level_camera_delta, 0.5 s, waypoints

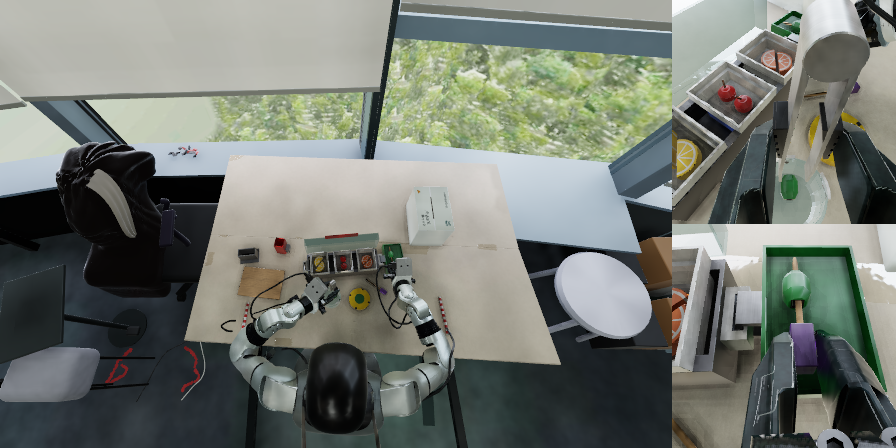R 192 1003 312, -11 57 82, 99 8 8, 13. L -16 912 214, 72 43 55, 63 -7 -77, 28. Camera 1050, -1 90 43, 100 1 0

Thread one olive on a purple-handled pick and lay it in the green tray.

R498501499500500501511 L500500500500500500498
